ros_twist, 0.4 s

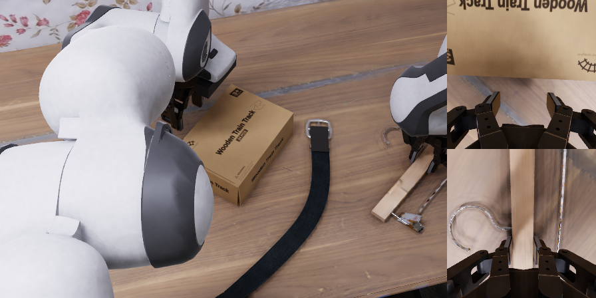R 524 -398 25, -3 -1 -100, -83 -56 3, 27. L 718 13 57, 3 1 -100, -70 71 -1, 61. Camera 20 115 871, 58 -14 -80, -24 -97 0

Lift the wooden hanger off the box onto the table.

right_twist: {linear: {x: 0.001, y: -0.001, z: 0.001}, angular: {x: 0.00, y: 0.00, z: 0.00}}
right_gripper: {position: 0.000}
left_twist: {linear: {x: 0.001, y: 0.001, z: 0.002}, angular: {x: 0.00, y: 0.00, z: 0.00}}
left_gripper: {position: 0.061}
